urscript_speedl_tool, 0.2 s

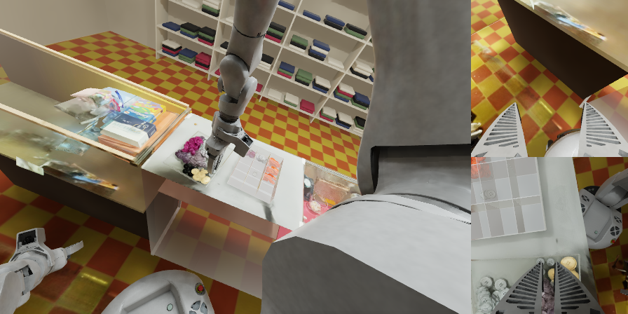R 69 546 457, 0 100 1, -47 0 -88, 21. L -392 832 211, -24 87 42, 87 1 48, 119. Base. Head -34 51. Camera 586, 20 70 69, 96 -27 0

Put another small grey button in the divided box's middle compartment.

speedl(in_tool([0.013, 0.012, 0.046, -0.03, 0.02, 0.00]), a=5) # right
rq_move(212) # right
speedl(in_tool([0.000, 0.000, 0.000, 0.00, 0.00, 0.00]), a=5) # left
rq_move(3) # left
set_base([0.000, 0.000, 0.00])
set_head([0.00, 0.00])
